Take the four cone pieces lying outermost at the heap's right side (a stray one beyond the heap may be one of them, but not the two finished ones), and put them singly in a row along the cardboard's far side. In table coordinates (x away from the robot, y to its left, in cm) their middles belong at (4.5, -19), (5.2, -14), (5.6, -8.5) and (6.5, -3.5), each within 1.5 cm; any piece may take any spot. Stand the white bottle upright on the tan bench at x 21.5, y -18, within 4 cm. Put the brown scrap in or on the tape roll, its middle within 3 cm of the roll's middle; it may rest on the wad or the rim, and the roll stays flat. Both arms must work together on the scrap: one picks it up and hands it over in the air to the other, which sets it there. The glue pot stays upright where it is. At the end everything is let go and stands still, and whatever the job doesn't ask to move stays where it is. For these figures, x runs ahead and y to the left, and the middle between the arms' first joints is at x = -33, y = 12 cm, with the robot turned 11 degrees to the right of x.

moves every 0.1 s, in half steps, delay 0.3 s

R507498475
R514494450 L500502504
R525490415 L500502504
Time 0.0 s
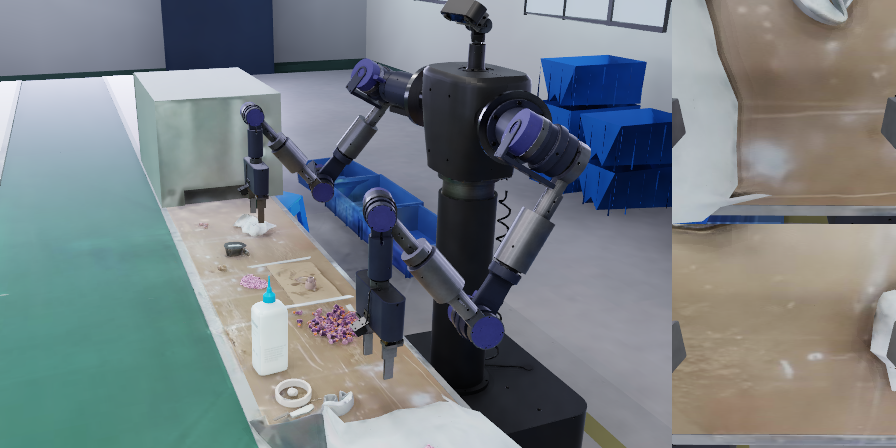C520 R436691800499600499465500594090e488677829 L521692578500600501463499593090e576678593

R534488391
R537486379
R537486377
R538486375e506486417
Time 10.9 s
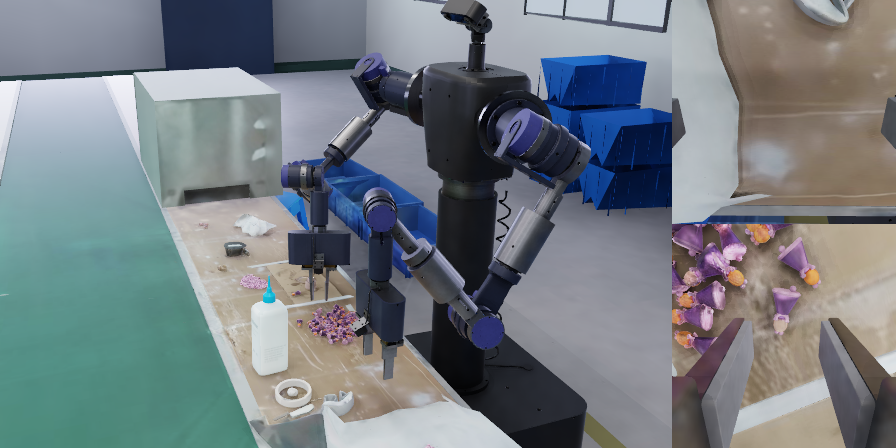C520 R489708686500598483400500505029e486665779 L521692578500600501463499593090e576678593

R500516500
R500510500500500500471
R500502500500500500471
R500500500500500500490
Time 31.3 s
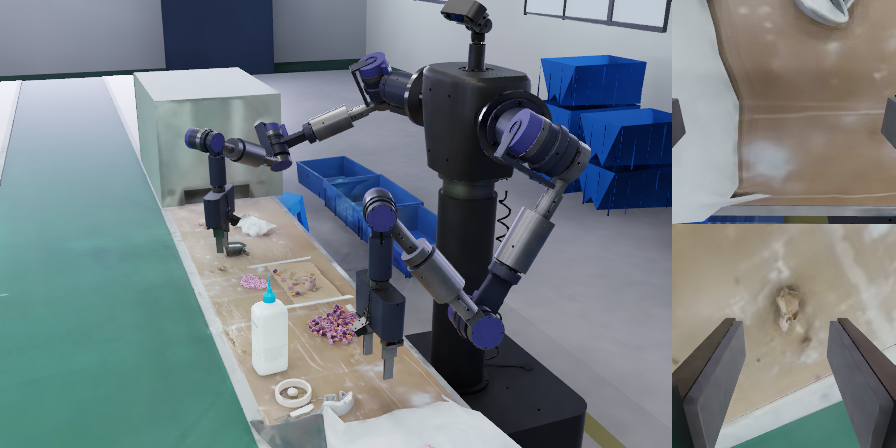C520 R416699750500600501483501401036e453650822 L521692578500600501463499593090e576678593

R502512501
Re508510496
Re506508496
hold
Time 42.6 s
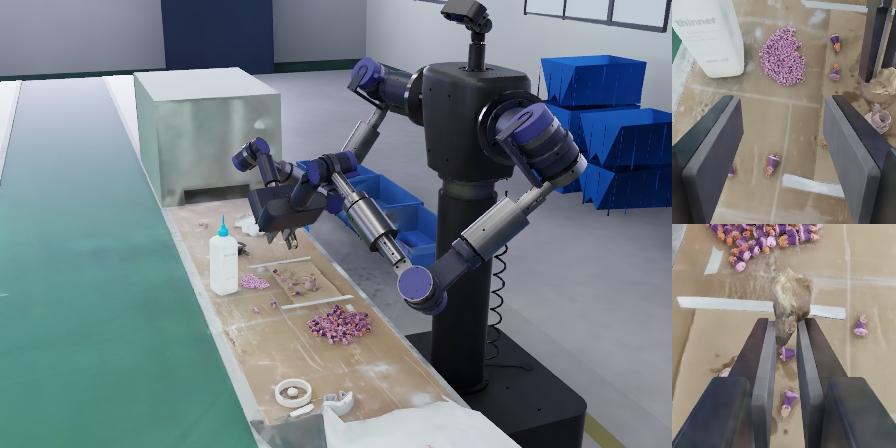C520 R472682712532571437411501455009e496680808 L464669694466573559587500550036e544658597

R520496458 L530512494
R514498473 L506520507
R509498486 L502512507
R503498497
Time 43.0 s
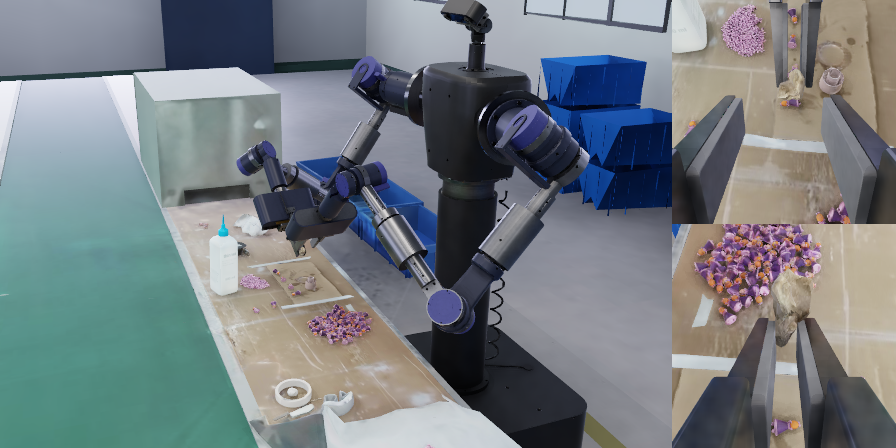C520 R478680696532571437411501455009e498678798 L480671688468570564589500545035e557666590

hold
hold
L498508506
L496514511
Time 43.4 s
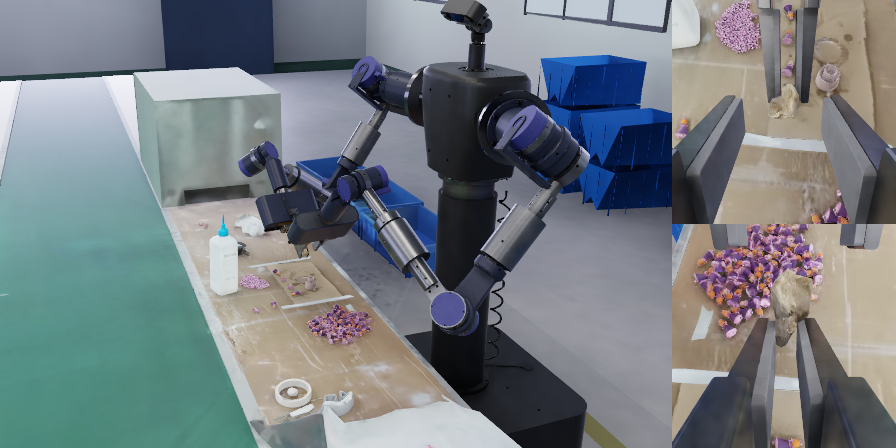C520 R479680694532571437411501455009e499678796 L481673689469570564589500545035e558667590

L496514511
L497510509
L499506504500500500473
L500502500500500500473
L500500500500500500491
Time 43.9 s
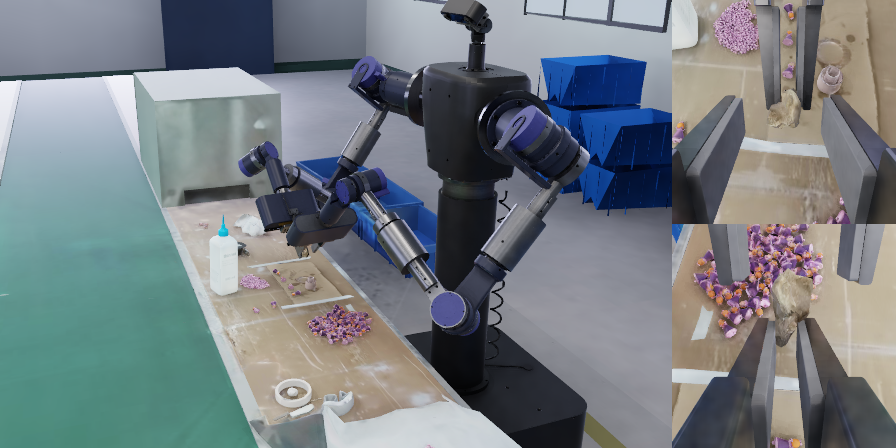C520 R479680694532571437411501455009e499678796 L480675690468570564589500545035e559668591

hold
hold
hold
L500500500500500500505
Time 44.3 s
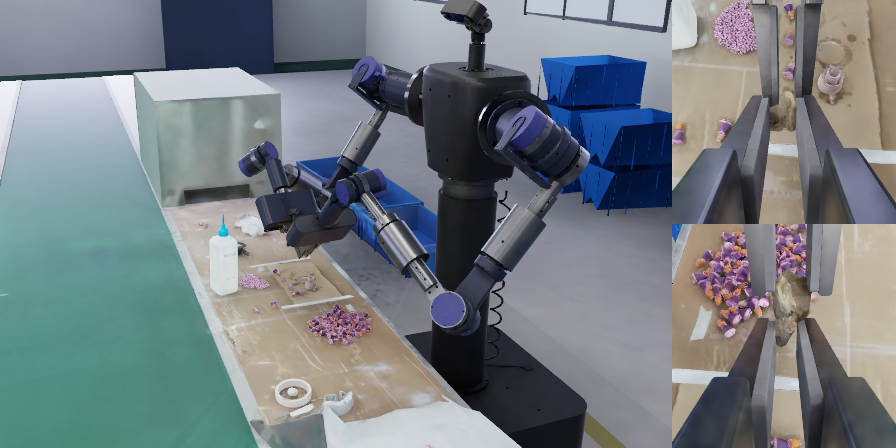C520 R479680694532571437410501455009e499678796 L480676691468570564590500544011e559668591

hold
hold
hold
R500502500500500500521
R500502500500500500521
R500500500500500500507
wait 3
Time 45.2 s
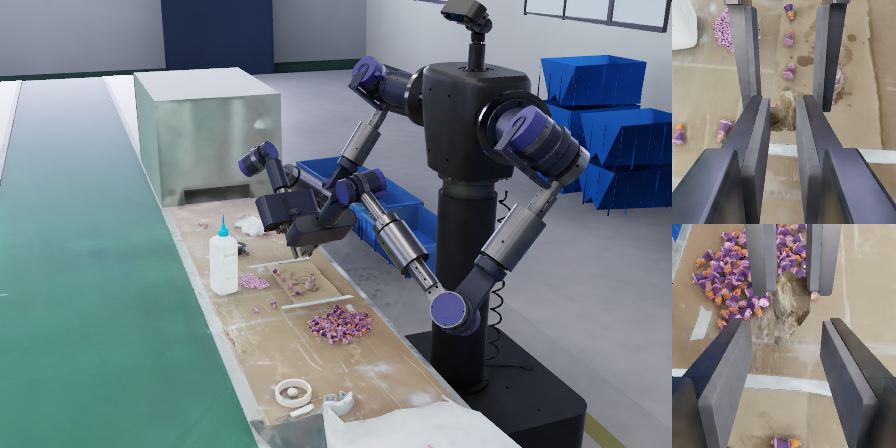C520 R479680694532571437410501455030e498678796 L480676691468570564590500544011e559668591

R490500522 L508486478
R480500542 L517470455
R474500559 L509484424494500498500
R473502571 L503502401489500496500
R476502576 L500514387487498495500e517488453
R482502577 L496518379488498493500e521488455
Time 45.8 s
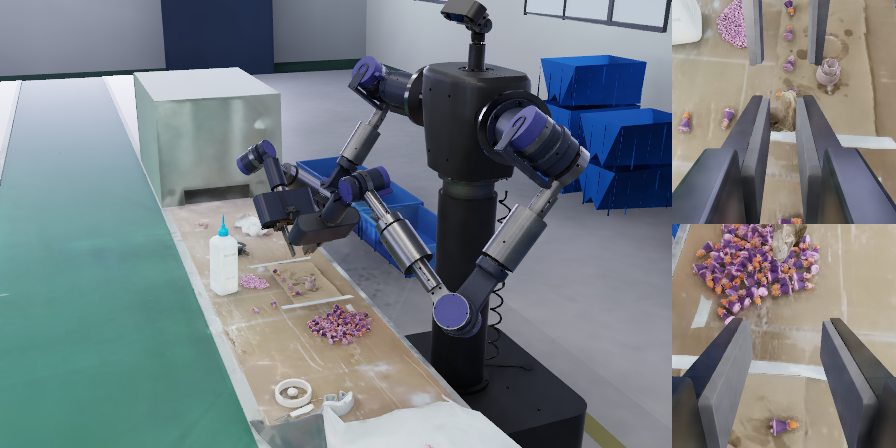C520 R476680699532571437410501456030e497678799 L482673684469571563590500544011e560667587

R485502575 L496518379488500493500
R484502577 L496518379485500494500
R486502565 L497520377486498493500
R489502553 L498520375488500493500
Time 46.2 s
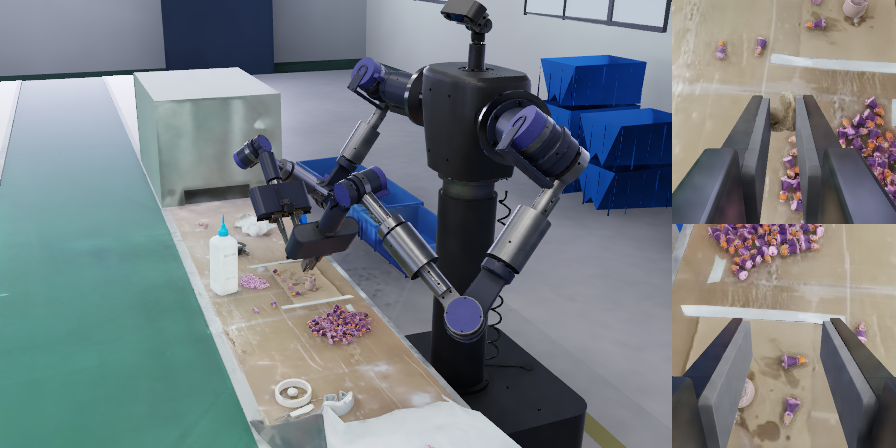C520 R471680717532571437410501456030e496680811 L482676657472579555590500544011e564663575

R493500530 L497518377488500493500e520484463
R497500507 L497518377488498493500e518484470
L498518380487498495500
L498518380488500493500
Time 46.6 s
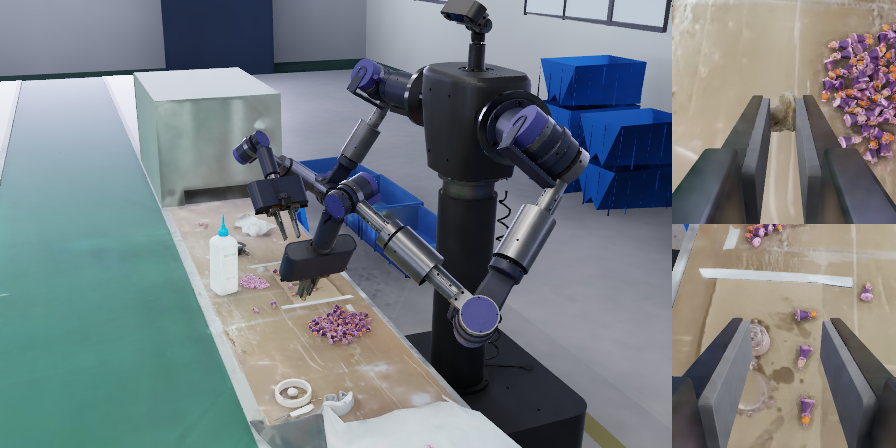C520 R469680728532571437410501456030e496681818 L481681630477585547590500545011e568657564

L498520384486500493500
L498520390484498492500
L498528414489500494500
L497536435
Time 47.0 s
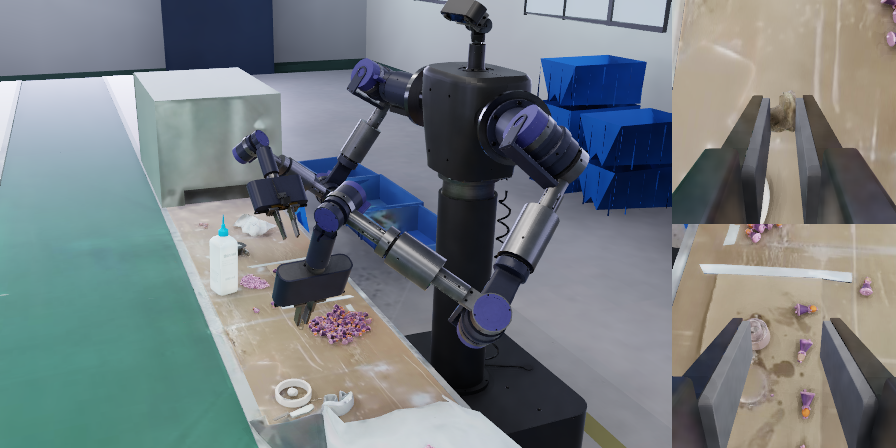C520 R469680728532571437410501456030e496681819 L481685607480590539590500545011e571653557

L499540468e518514503
L501540492e513520511
L500532500
L500524500
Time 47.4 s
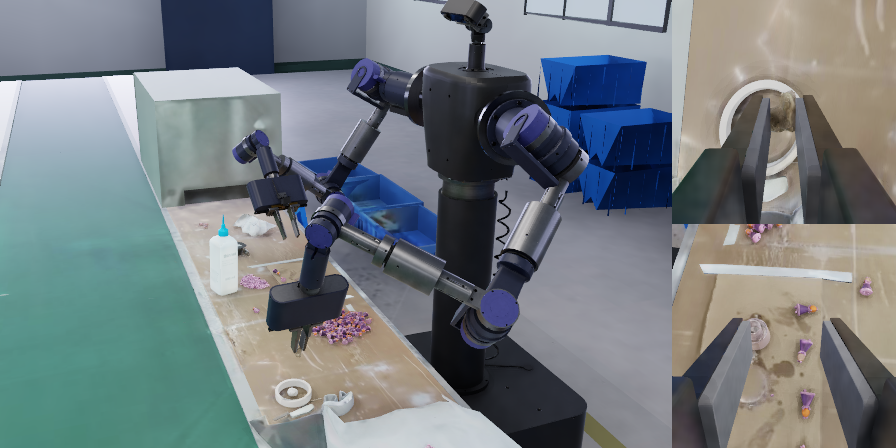C520 R469680728532571437410501456030e496681819 L480691590483593533590500545011e573650553

L499512502
hold
hold
hold
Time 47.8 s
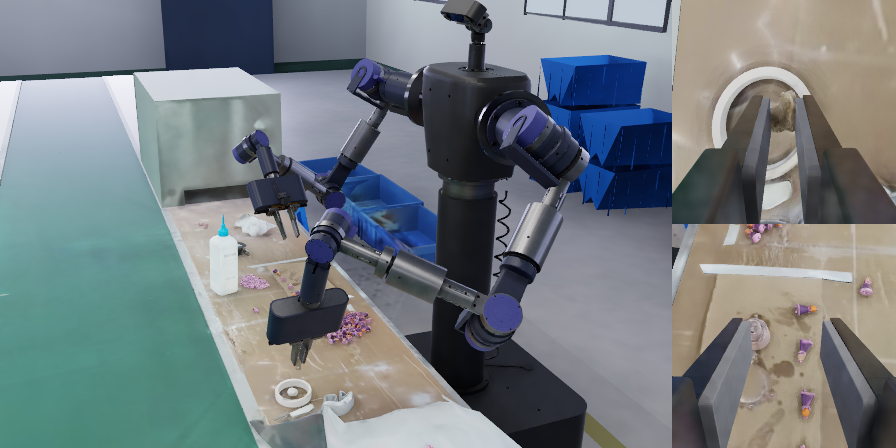C520 R469680728532571437410501456030e496681819 L480697590483593534589500545011e575652555

L504520500
L506540500
L506538502
L504530501
L502524501
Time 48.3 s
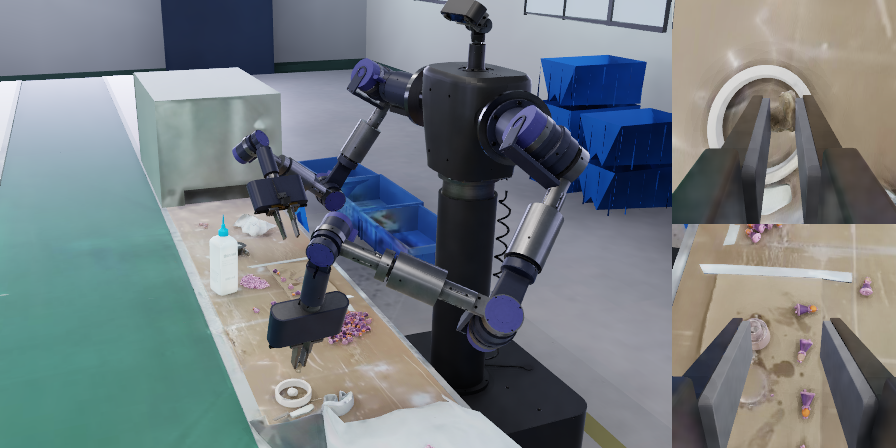C520 R469680728532571437410501456030e496681819 L481701590483593534590500545011e576653555

L500520500
L500512500
hold
hold
